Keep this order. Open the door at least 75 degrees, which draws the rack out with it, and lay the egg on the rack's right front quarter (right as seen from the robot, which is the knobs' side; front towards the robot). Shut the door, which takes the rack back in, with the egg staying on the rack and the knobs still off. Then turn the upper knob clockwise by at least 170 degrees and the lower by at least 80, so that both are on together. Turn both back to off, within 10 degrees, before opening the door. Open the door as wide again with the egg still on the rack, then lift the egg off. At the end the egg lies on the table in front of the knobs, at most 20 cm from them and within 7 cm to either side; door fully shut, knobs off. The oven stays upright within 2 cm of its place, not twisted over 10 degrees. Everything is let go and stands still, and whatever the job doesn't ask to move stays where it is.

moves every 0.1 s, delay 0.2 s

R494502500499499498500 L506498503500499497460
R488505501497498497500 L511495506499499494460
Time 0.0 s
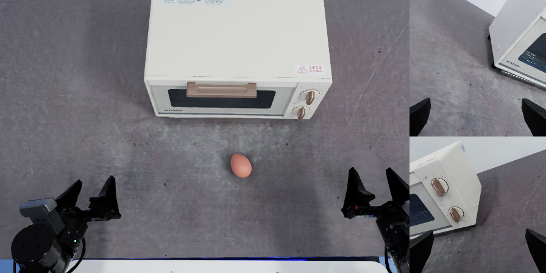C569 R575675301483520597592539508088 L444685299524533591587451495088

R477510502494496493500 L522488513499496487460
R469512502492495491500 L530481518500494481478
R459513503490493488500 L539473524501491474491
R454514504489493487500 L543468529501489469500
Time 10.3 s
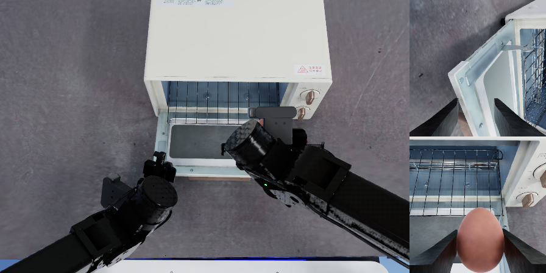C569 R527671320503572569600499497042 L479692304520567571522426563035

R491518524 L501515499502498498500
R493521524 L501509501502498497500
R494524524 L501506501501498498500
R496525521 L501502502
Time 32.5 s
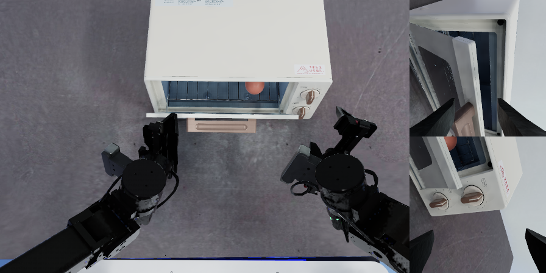C569 R552660317503545589539417540087 L484664322525534591510406533042

R481503501488525539500 L493520511480500507500
R479504501487526540500 L498524516484500505500
R478506502488525536500 L500521509490500503500
R477507502489523532500 L500512501495500501500
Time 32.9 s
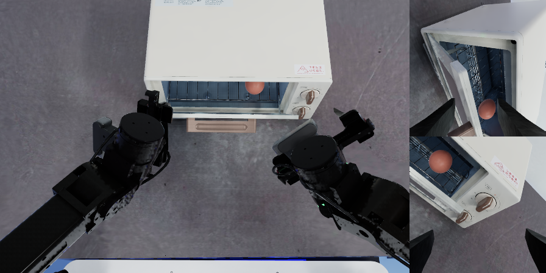C569 R546660318504558581580449532087 L481667326521559578517420557042

R479508503492518524500 L499509485
R481508504494513518500 L499513473
R483509506496509512500 L498516467
R484510507498507509500 L497518467
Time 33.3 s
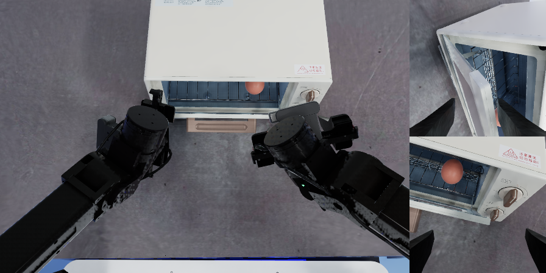C569 R538663319502569572598483513087 L480673325521565573519424562042

R484512509499505507500 L496523470501498500492
R483512511500505506500 L497526472501498500492
R484512512500504506500 L497529477501497499495
R485513511500504505500 L497526483503497498500
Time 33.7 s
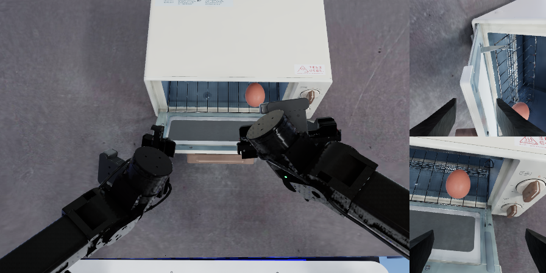C569 R533669322502572569600492505087 L480682312521567572521425563037

R486513511500504505500 L498523489504497498500
R487513512500504504500 L499522493504497498500
R489511510500503504500 L499519496503497499500
R490509509501503504500 L498517497502498499500
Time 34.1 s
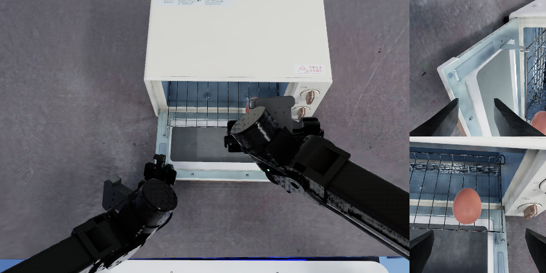C569 R528675325502573568600497501087 L480694304521566572521425563035

R493506507501502503500 L499510500502498499500
R495504506 L499508500
R498501504 L498503501
R499500503 L497501500
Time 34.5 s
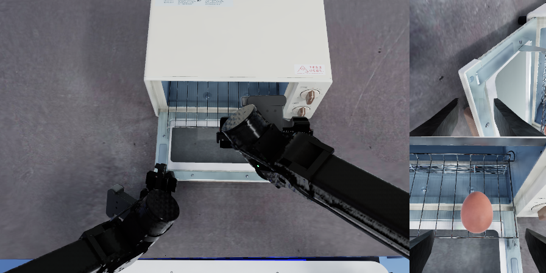C569 R525678327502573568600500498087 L479700303521566572520425563035

R499499502 L498499501
R499499502 L498499501
R499499502 L498499500
R499499502 L498499500
